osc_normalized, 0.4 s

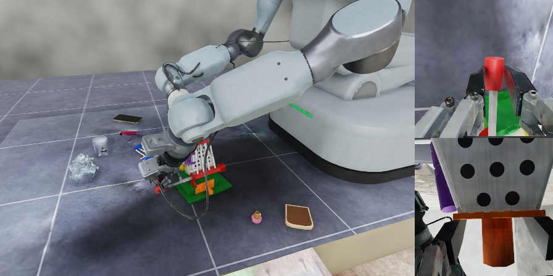R 435 87 194, -18 88 -43, -98 -20 -2, 63. L 586 139 98, 23 -40 -89, 20 -87 45, 21. Camera 642 747 584, -28 -83 -48, -95 31 0

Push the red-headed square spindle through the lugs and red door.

[0.000, 0.000, 0.000, 0.000, 0.000, 0.000, -0.23, -0.080, -0.017, 0.001, -0.027, 0.097, -0.041, 0.66]
